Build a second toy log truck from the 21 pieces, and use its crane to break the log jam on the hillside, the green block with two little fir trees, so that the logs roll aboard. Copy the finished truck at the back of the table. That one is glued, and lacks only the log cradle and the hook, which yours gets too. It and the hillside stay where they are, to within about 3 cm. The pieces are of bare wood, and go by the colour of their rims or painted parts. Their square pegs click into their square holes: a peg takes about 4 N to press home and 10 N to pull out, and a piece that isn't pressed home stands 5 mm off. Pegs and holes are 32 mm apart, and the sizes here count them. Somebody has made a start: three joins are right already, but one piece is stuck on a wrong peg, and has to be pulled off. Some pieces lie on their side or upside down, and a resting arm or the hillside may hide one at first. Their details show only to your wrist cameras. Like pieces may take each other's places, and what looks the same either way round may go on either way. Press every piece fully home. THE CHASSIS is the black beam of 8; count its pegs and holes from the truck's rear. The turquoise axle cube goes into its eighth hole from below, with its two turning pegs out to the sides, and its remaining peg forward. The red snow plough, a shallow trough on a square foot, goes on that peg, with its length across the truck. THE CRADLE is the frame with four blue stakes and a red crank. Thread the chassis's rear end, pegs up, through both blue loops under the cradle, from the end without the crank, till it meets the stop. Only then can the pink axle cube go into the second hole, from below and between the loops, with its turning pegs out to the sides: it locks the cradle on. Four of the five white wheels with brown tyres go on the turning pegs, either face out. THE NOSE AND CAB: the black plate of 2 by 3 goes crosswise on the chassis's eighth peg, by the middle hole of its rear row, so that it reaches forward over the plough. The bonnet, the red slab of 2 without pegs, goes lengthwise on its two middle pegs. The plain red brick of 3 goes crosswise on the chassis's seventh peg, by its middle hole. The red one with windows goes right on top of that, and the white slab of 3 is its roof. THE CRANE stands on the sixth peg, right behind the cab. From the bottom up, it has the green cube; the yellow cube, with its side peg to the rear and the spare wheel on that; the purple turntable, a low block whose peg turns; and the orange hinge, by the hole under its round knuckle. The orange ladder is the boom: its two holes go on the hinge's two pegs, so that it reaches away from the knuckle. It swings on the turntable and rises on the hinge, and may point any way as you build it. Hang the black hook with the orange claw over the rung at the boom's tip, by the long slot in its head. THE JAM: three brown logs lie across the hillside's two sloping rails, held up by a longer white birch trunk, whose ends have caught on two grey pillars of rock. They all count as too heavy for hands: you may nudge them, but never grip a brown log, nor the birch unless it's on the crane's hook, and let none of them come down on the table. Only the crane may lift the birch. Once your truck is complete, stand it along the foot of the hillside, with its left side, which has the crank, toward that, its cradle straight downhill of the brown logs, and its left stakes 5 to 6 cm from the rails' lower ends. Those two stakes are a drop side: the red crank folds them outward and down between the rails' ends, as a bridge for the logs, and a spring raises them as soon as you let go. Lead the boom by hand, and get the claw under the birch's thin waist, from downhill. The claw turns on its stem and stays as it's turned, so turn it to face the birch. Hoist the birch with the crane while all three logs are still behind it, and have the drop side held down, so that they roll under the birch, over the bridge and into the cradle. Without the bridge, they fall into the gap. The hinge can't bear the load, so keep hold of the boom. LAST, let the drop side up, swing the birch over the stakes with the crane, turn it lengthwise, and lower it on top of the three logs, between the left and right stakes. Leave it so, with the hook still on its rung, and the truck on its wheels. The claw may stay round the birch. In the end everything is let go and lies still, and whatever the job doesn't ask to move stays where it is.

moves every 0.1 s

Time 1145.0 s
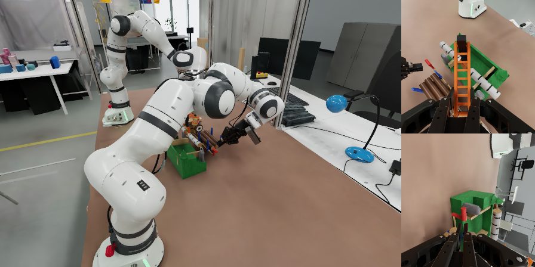C533 R523651452419557484449419471007e502564391 L489628486487583445403501524031e398527572

R503500502
R503500501
R502500501
R502501501
R502501501
R502501501
R502501501
R502500501
R502500501
R502500501
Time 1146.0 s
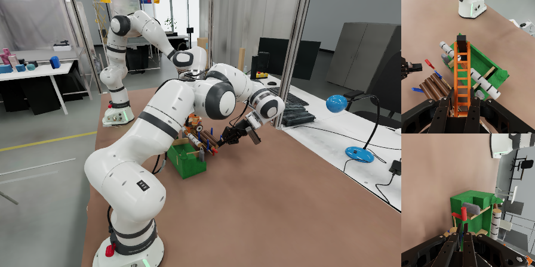C533 R523651452419556484449419472007e502564391 L489628486487583445403501524031e398527572

hold
hold
hold
hold
R501497501 L500499501
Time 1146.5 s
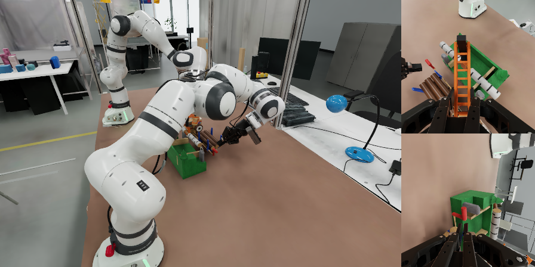C533 R523651453419556484450418472007e503565391 L489628486487583445403501524031e398527572

R500495501 L500498500499500500490
R500488501 L501497501498500501490
R500482500 L501496502497500501490
R500470500 L501496502496500501490
R500458499 L500496502496500501490
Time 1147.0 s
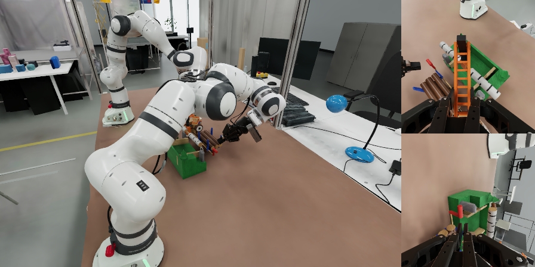C533 R523647453418555484450418472007e503564391 L489628486488582444403501523031e398527572

R500459499 L499497501497501500490
R499454499 L499497500497500500490
R498452498 L500498500498498500490
R498459498
R499472498503499499500 L505498499498492500490
